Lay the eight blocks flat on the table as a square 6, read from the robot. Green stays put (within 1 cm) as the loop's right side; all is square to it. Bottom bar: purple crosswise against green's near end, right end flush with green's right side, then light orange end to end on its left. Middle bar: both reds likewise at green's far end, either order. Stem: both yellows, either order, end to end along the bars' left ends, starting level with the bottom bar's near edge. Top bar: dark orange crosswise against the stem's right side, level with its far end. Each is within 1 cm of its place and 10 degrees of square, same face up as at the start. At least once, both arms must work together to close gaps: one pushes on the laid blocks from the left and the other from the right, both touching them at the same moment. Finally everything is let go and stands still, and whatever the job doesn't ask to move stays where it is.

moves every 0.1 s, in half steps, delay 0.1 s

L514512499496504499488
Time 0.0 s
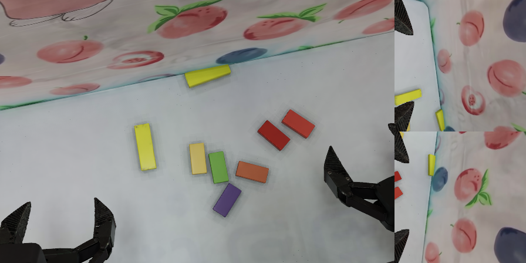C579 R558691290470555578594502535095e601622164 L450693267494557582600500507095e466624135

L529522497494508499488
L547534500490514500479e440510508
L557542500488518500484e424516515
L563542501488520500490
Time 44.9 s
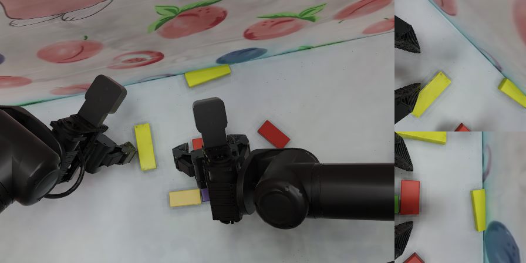C579 R505744295491589545598500520076e587645258 L461743295519594527582500443049e413629225

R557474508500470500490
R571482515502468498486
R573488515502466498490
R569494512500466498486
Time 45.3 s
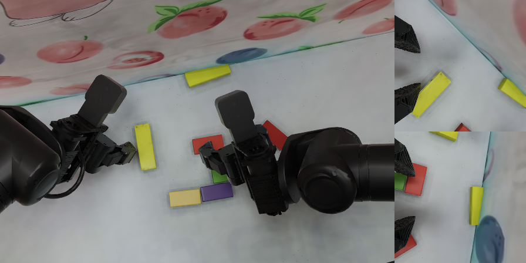C579 R516740295479589541590501544059e602636263 L461743295519594527582500443049e413629225

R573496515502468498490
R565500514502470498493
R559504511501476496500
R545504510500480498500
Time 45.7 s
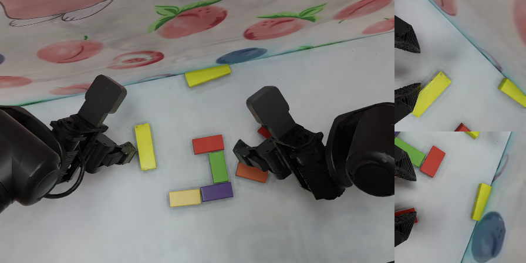C579 R526740297472589536579500561050e611629265 L461743295519594527582500443049e413629225

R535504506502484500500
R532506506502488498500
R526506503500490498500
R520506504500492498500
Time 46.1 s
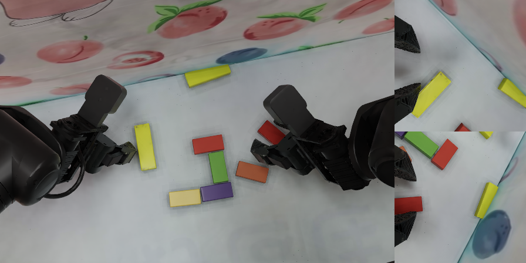C579 R532741298468589533572500570049e616625266 L461743295519594527582500443049e413629225

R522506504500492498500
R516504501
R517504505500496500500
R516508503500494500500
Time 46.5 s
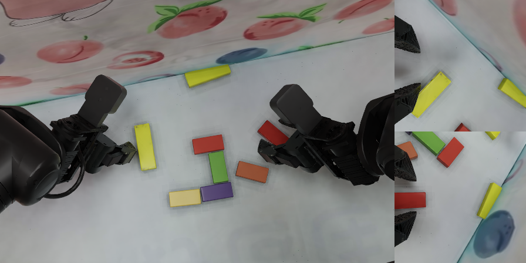C579 R535742298467589531568500573049e617624266 L461743295519594527582500443049e413629225

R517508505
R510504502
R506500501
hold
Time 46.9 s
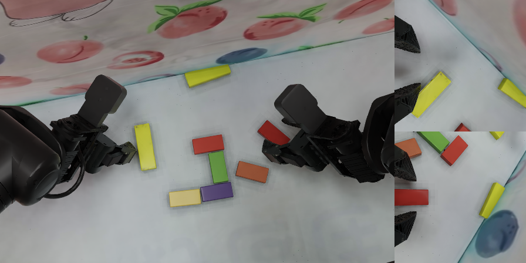C579 R537743298466589531567500575049e617623266 L461743295519594527582500443049e413629225

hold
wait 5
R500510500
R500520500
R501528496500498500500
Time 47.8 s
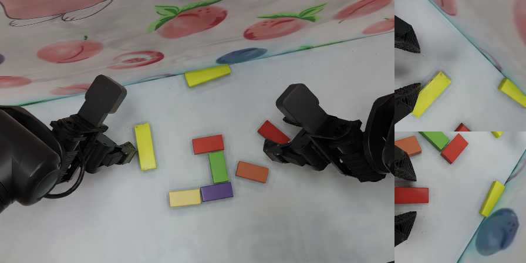C579 R537743299466589531567499574049e617624266 L461743295519594527582500443049e413629225

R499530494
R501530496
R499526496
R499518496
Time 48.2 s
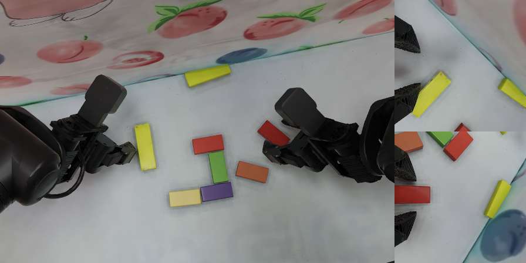C579 R537749299466589531566499575049e615626266 L461743295519594527582500443049e413629225

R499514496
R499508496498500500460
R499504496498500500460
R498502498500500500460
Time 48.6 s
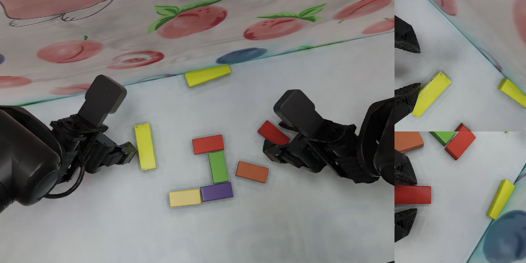C579 R537750299466589531566500575029e614627265 L461743295519594527582500443049e413629225

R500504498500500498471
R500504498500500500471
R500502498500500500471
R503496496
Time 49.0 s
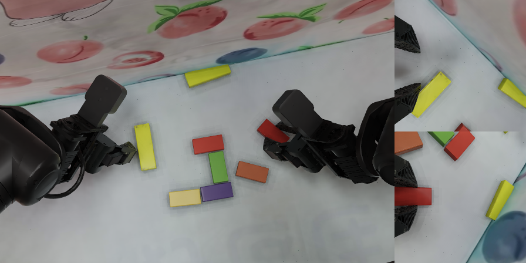C579 R537750299466589531566499575029e614627265 L461743295519594527582500443049e413629225

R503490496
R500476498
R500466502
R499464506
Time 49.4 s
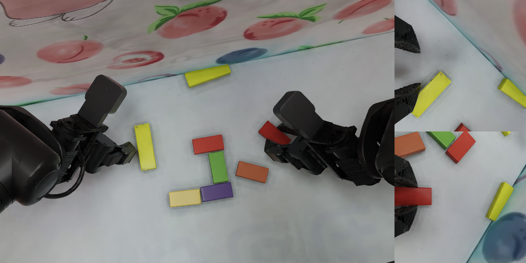C579 R537748297466589531566499575029e615626266 L461743295519594527582500443049e413629225

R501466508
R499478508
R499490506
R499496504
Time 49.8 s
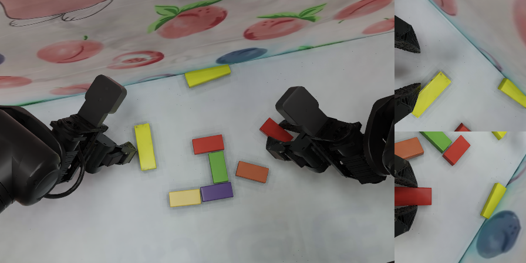C579 R537743298466589531566499575029e617623266 L461743295519594527582500443049e413630225

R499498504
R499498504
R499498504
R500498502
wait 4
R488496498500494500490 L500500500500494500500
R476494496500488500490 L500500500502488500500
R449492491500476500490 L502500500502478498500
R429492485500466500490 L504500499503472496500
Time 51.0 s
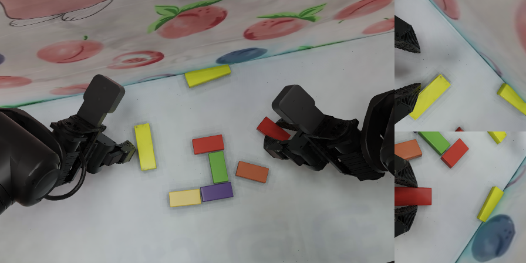C579 R534742298465589529561499579029e616623268 L460743296516594529586501449049e413630224

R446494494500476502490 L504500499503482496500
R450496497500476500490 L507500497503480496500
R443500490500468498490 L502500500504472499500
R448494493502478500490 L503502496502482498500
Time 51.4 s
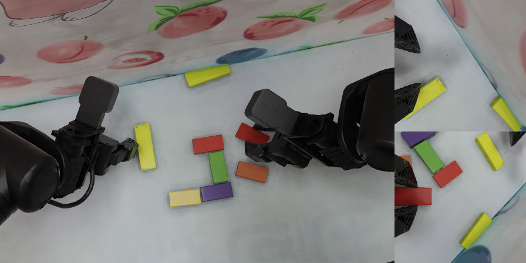C579 R523741295460589520544500590029e610623272 L460743296512593534594501465049e414633220

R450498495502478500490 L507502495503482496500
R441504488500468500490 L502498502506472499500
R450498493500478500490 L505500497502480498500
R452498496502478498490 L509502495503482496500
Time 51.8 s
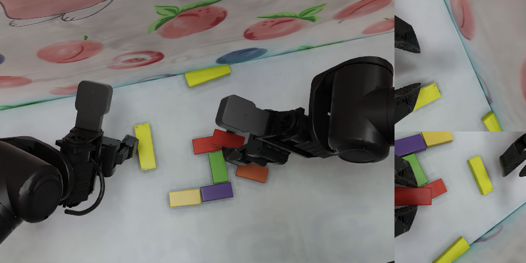C579 R512741294456589513527500596029e601624277 L460743296507592538598501481049e415635216

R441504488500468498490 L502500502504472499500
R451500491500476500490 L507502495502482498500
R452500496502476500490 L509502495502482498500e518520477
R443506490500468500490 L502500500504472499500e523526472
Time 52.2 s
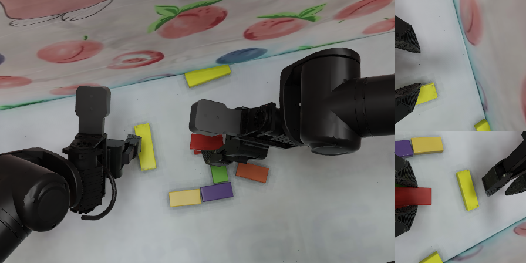C579 R502741292455589504508500600029e591624280 L459743297500591542600501497049e417639212

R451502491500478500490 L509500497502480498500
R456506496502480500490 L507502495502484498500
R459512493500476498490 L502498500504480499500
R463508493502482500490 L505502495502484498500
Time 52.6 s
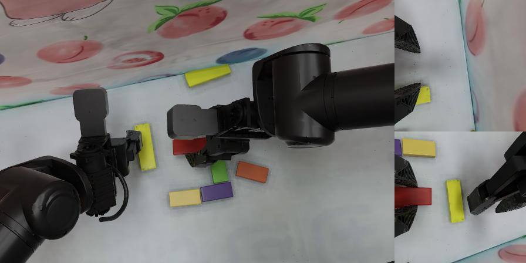C579 R493742290454589497493500600029e583624282 L459743297494590544599501511049e420642209

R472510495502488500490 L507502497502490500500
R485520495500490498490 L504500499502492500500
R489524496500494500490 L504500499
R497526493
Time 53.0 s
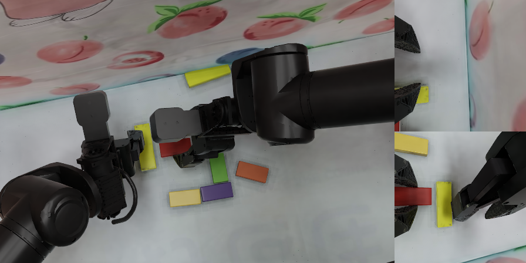C579 R488744290454589494485499599030e576625282 L460743296491589544598501518049e422643207

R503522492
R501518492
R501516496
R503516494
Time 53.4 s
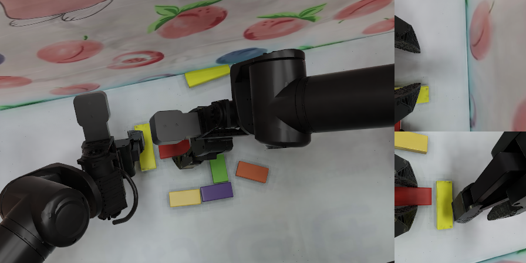C579 R488747290454589494485499599030e574627280 L460743296491589544598500519049e422643207

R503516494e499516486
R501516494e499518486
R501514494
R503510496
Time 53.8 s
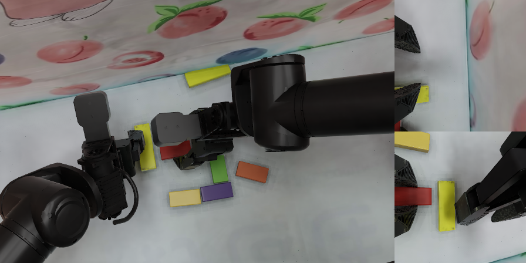C579 R488750290455589494484499599030e574629278 L460743296491589544598500519049e422644207

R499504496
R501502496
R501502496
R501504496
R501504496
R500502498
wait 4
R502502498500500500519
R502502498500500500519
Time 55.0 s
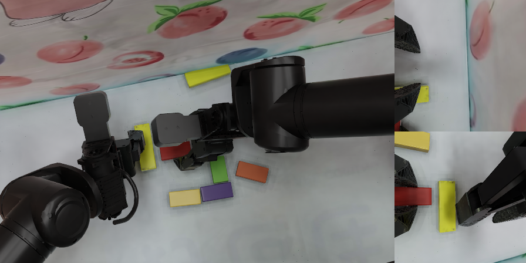C579 R488750290454589493484499599030e573630278 L460743296491589544598500519049e422644207

R502502498500500500517
R499498504500500500507
R499498504
R497498504
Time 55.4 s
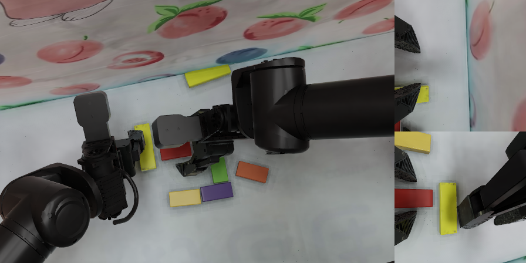C579 R488751289455589493484500599047e573630278 L460743296491589544598500519049e422644207

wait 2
R498496500
R500494500
R498488500
R502484502
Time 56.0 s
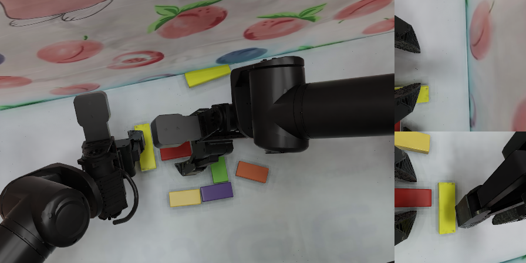C579 R488750289455589493484500599047e574629279 L460743296491589544598500519049e422644207

R500474502
R502468502
R516466499500506500500
R531466495500510500500
